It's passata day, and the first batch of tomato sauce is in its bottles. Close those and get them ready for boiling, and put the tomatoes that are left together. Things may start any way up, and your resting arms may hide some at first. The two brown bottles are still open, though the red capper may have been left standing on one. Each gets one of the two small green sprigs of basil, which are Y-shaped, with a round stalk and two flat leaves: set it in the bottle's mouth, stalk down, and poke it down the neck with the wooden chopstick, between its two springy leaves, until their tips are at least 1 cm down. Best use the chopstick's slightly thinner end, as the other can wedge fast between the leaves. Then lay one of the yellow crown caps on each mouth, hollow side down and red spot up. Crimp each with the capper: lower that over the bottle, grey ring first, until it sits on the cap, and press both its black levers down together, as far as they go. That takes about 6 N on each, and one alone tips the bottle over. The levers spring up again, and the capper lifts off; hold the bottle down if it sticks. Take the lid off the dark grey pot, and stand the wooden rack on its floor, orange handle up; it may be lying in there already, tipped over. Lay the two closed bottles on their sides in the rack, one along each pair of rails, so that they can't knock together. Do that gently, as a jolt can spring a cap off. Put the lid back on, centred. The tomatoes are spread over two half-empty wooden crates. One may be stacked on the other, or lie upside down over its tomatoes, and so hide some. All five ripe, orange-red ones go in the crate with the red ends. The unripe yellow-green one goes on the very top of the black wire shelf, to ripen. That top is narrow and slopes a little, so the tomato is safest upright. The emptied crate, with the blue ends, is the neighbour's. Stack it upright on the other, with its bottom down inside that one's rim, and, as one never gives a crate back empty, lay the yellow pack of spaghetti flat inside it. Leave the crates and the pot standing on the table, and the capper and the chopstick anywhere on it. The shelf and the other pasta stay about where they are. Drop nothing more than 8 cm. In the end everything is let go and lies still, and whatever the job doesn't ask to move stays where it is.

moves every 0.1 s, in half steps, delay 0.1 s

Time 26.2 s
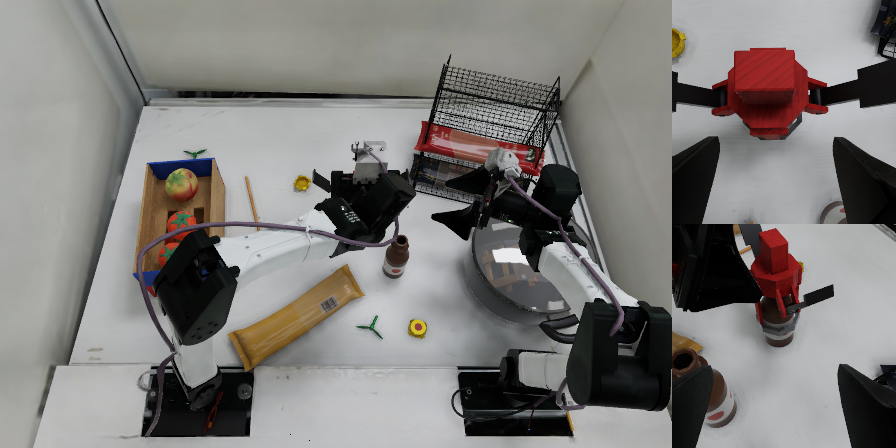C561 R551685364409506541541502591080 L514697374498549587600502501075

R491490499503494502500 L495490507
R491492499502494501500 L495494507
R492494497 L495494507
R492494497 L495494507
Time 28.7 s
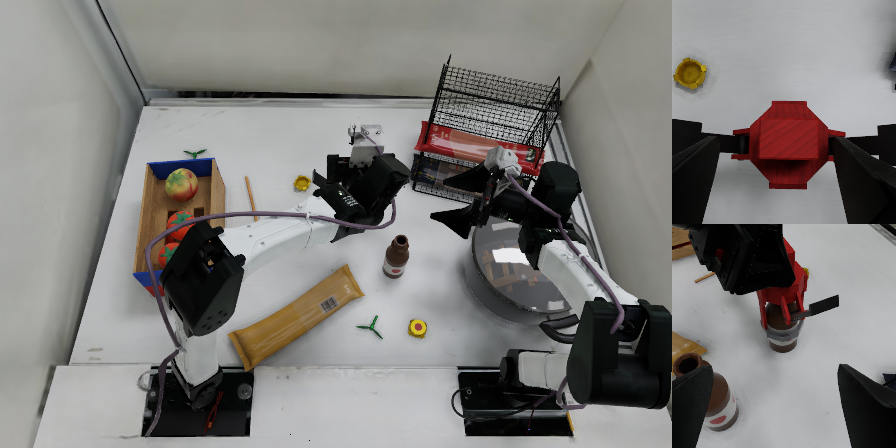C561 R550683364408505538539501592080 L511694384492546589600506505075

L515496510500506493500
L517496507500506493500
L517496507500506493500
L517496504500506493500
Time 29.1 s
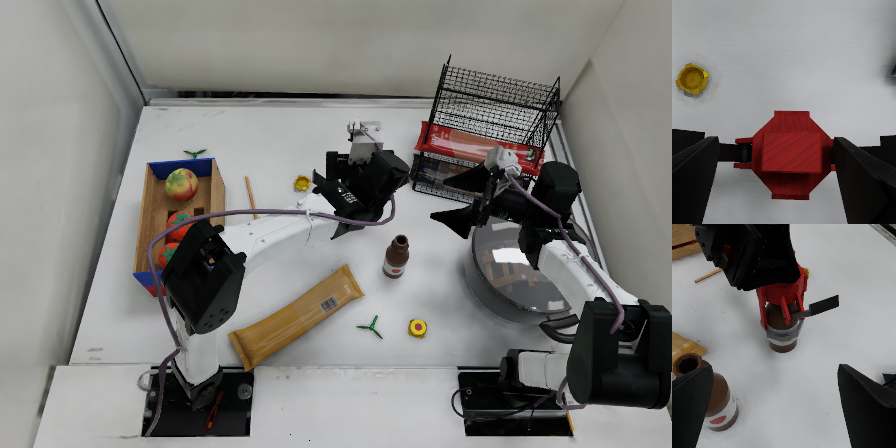C561 R550683364408505538539501592080 L511694385492545589600507506075

L518496503500506493500
L516498501500506493500
L516498501500504493500
L516498501500504493500
L516498501500504493500
L514498500500504493500
L514498500500504493500
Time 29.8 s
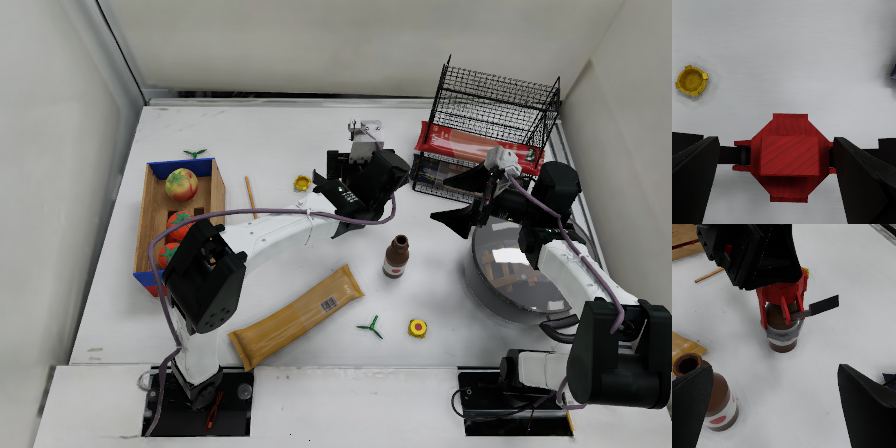C561 R550683364408505538539501592080 L511694385492545589600507505075

L514498500500504493500
L514498500500504493500
L514498500500504493500
L514498500500504493500
L512498501500504493500
L508500499
L506500499
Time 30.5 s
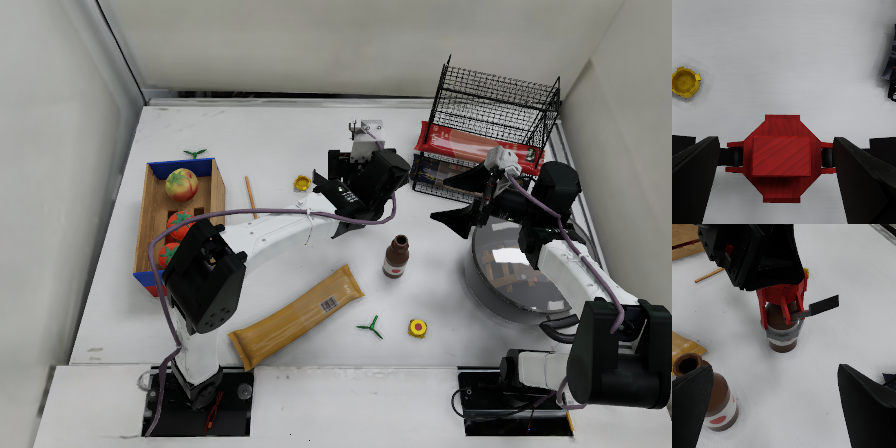C561 R550683364408505538539501592080 L512694386495545589600504504075

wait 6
L497502498
hold
hold
hold
L497502498
L497502498
L497502498500500500460
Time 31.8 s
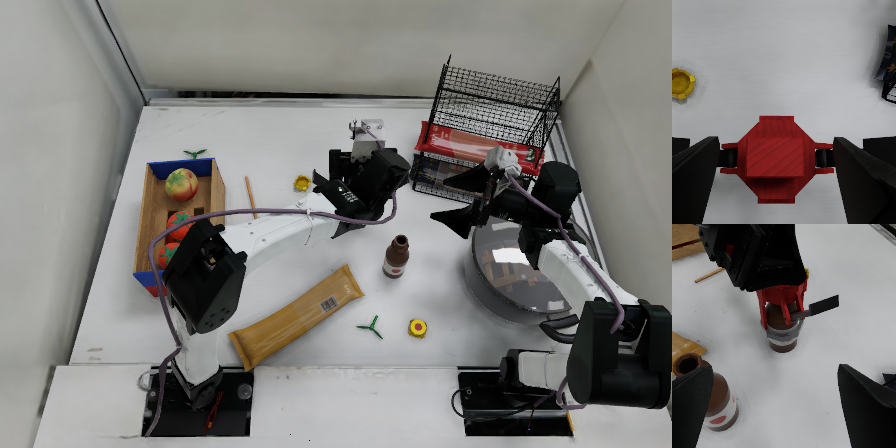C561 R550683364408505538539501592080 L513693386496545589600503503075

L497502498499500502460
L497502498499500502460
L498500499500500500464
L498498499500500500468
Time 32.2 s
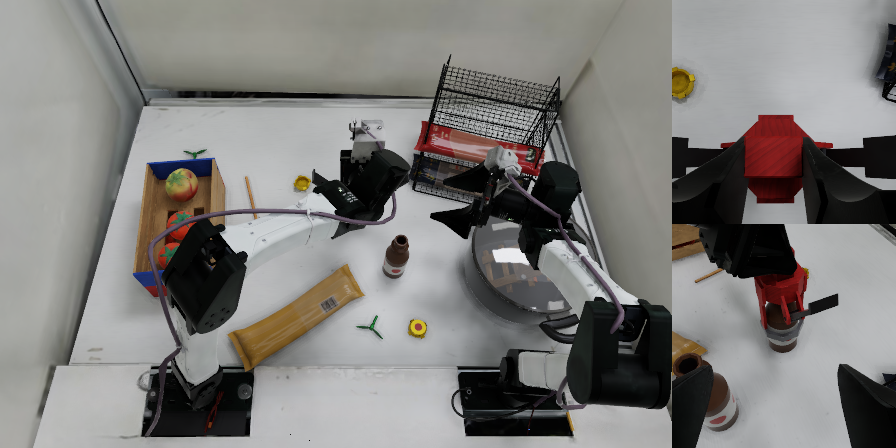C561 R550683364408505538539501592080 L513694386496545589600503503032

L498498499500500500469
L497500498500500500469
L498498499
hold
L498496499
L498496499
L498494499
L498492499
L498490499
L498490499
L498488499
L498486499
L498486499
L500484500
L500482500
L500480500
L498476499
L500472500
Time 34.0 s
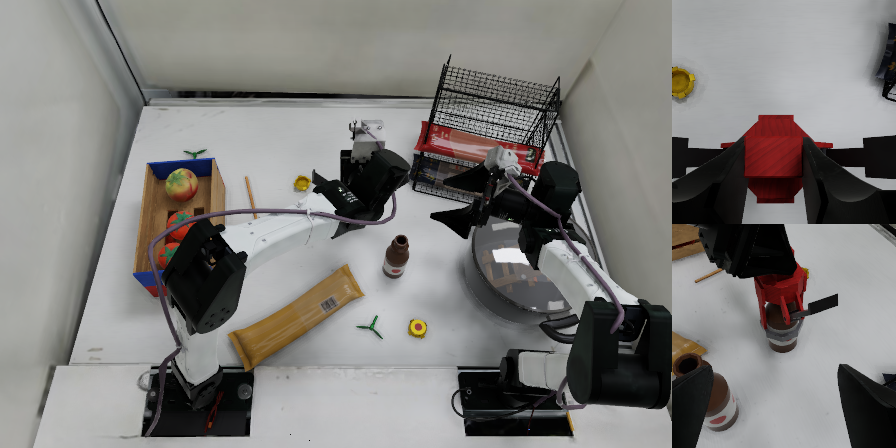C561 R550683364408505538539501592080 L513694385496546589600503503032

L499468502
L499466502
L499464502
L499462502
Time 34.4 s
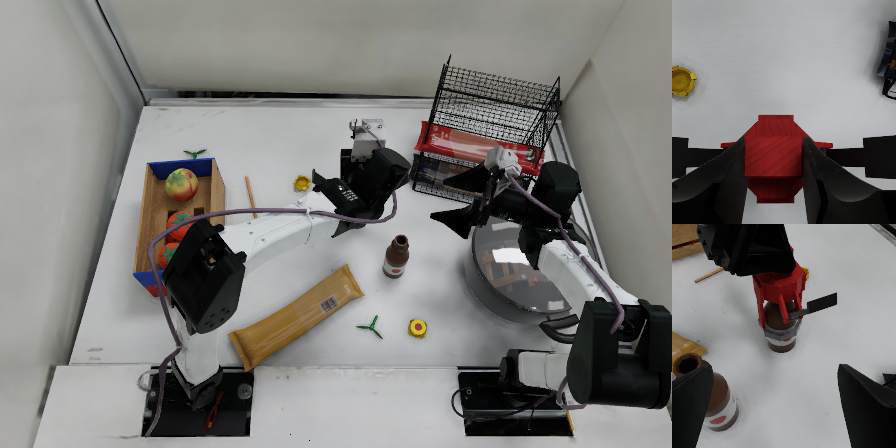C561 R550683364408505538539501592080 L513693385496546588600504503032

L499462502
L499460502
L499458502
L499456502
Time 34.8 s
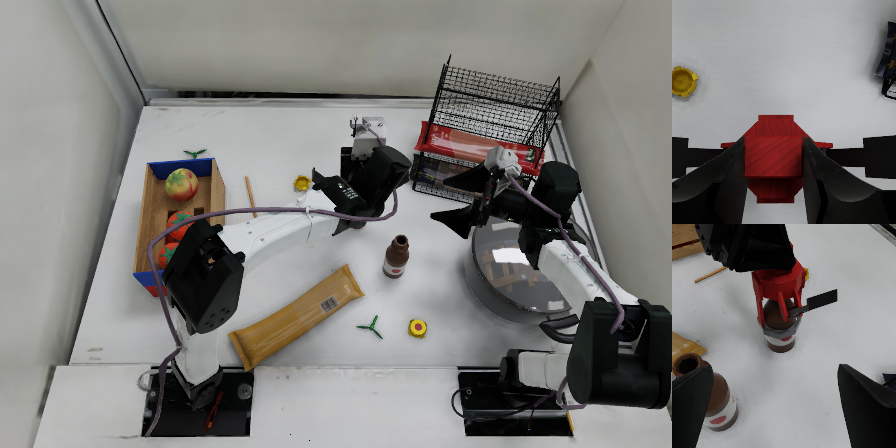C561 R550683364408505538539501592080 L513692385496547588600504503032

L500454500
L502454497
L502454497
L501454498
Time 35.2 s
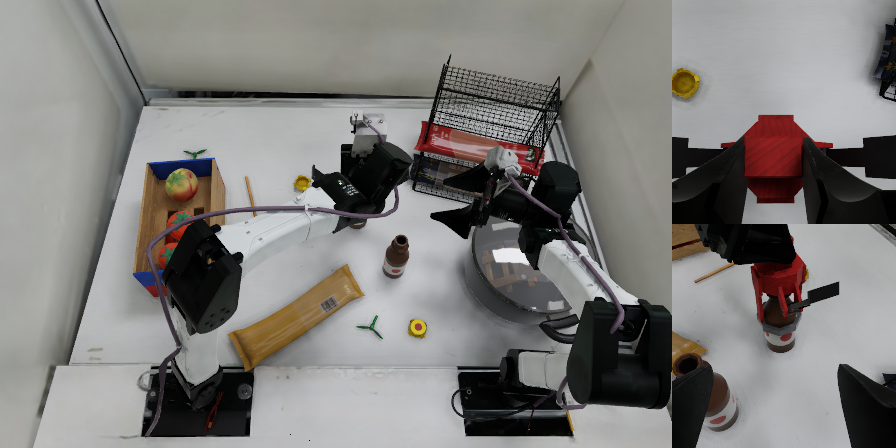C561 R550683364408505538539501592080 L513690385496547588600504503032

L497454500
L497454500
L497456500
L498458499
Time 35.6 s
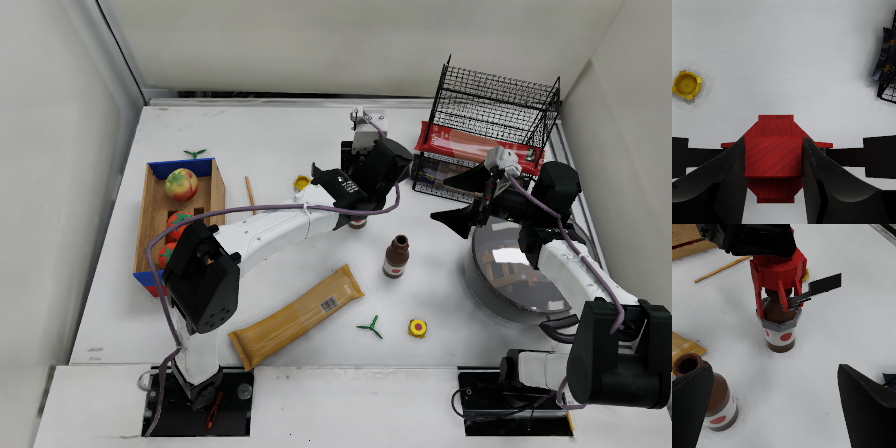C561 R550683364408505538539501592080 L513688385496547588600504503032

L498462499
L498466499
L497466500
L497466500
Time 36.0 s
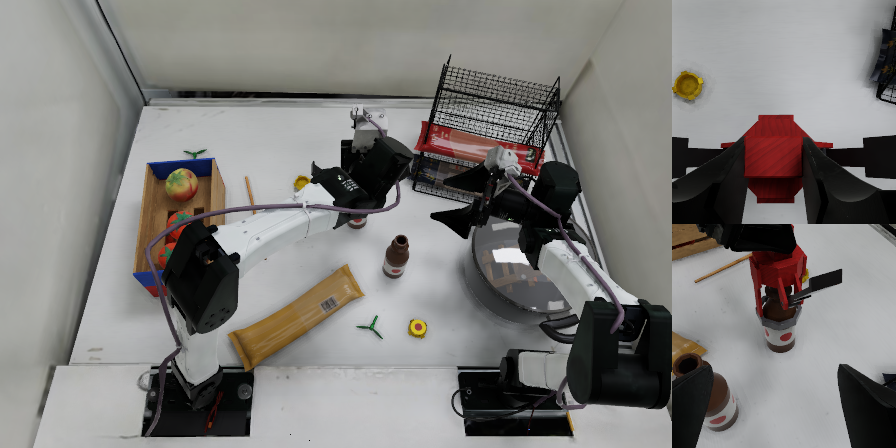C561 R550683364408505538539501592080 L513687385496547588600504503032

L498466499
L498466499
L498466499
L497466500
L497466500
L497468500
L497472500
L499472502
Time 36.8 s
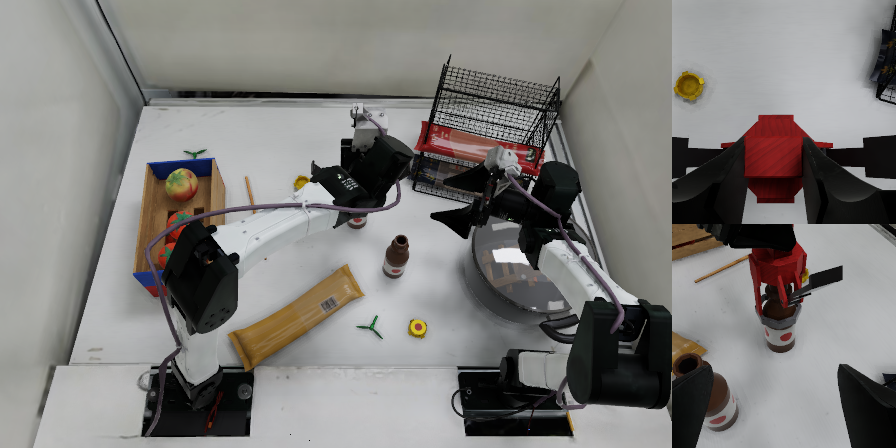C561 R550683364408505538539501592080 L513686385496547588600504503032

L499474502
L496480502
L494484501
L494484501
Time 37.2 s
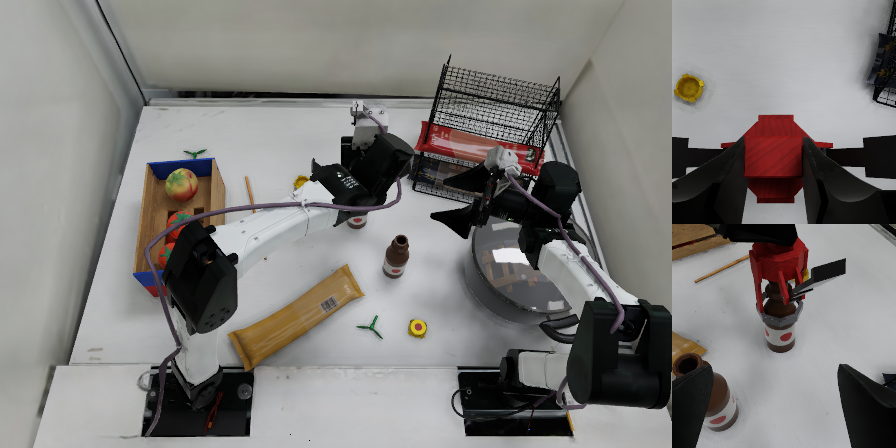C561 R550683364408505538539501592080 L513685385496547588600504503032

L496484499
L496484499
L497484500
L496484502
L496484502
L497484500
L497484500
L497484500
L496484502
L497480500
L497476500
L497474500
L500472500
L500474500
L500476500
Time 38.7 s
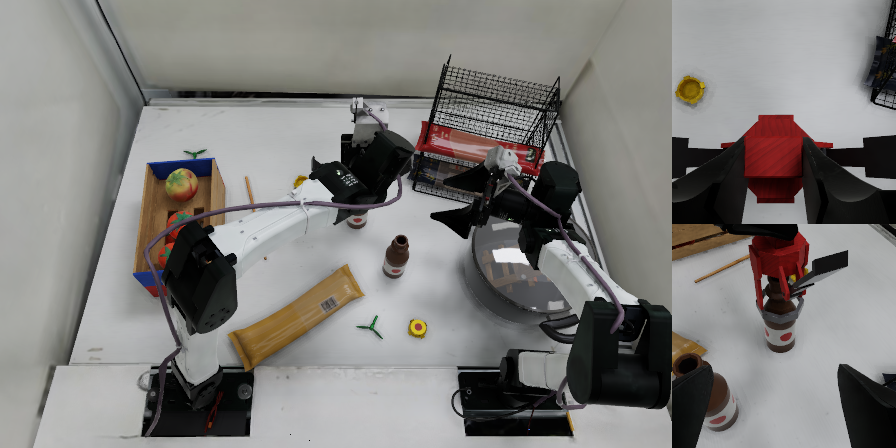C561 R550683364408505538539501592080 L513683385496547588600503503032

L498484499
L498492499
L498496499
L498496499
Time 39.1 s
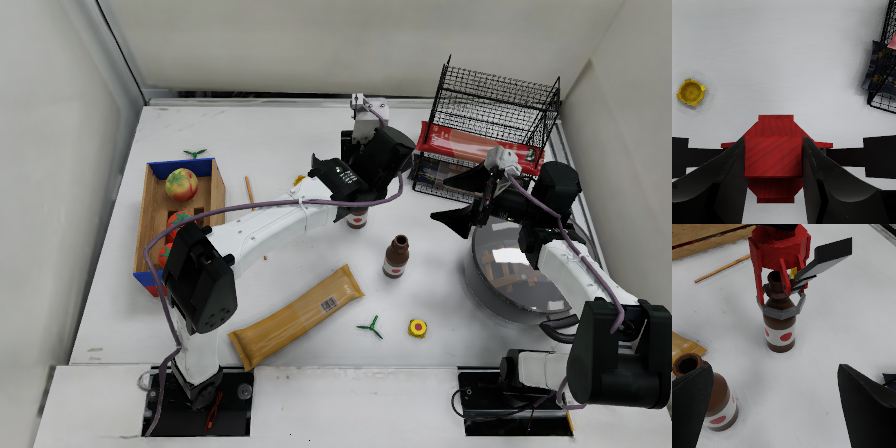C561 R550683364408505538539501592080 L513681386496546589600503503032

L498494499
L500494500
L500494500
L500494500
L500494500
L500494500
L500494500
L500494500
L500494500
L501494498
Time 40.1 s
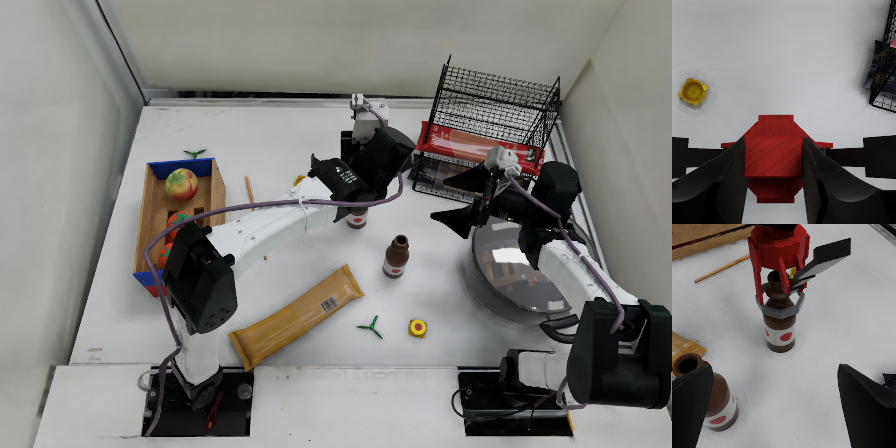C561 R550683364408505538539501592080 L513681386496546589600503503032

L503496500
L503496500
L503496500
L503496500
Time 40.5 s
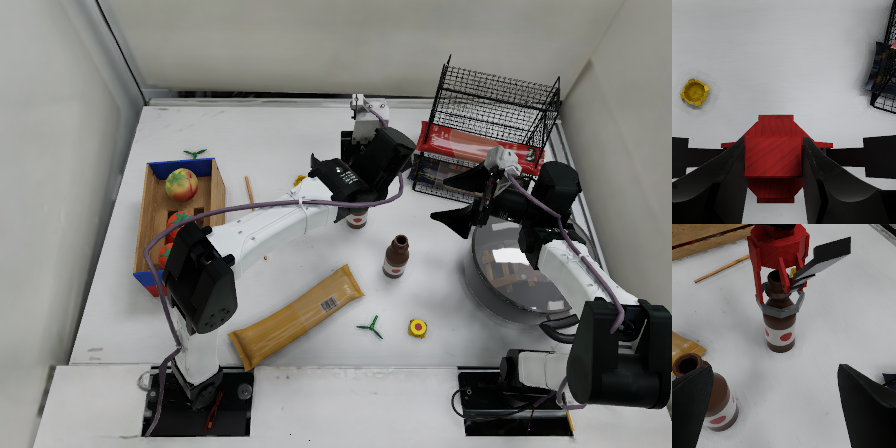C561 R550683364408505538539501592080 L513680385495546589600504504032

L503496500
L503498500
hold
hold
L505498496
L507496493
L506496495
L505498496
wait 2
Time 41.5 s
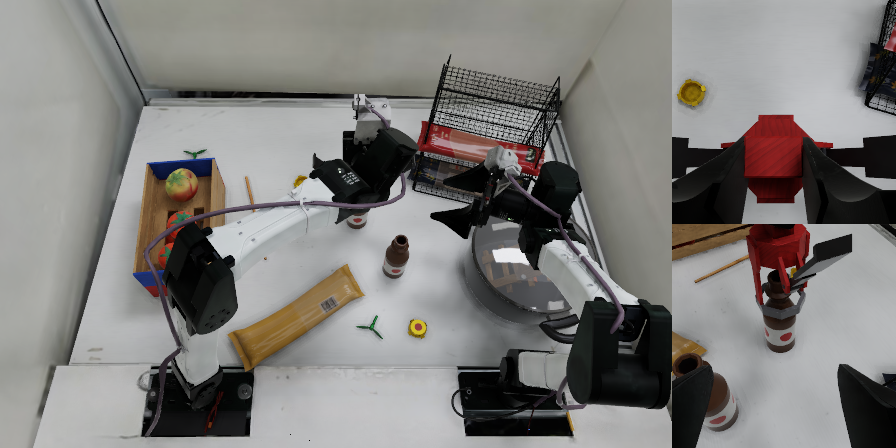C561 R550683364408505538539501592080 L514679385496545589600503503032

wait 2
L498498499
L500494500
L500490500
L500490500
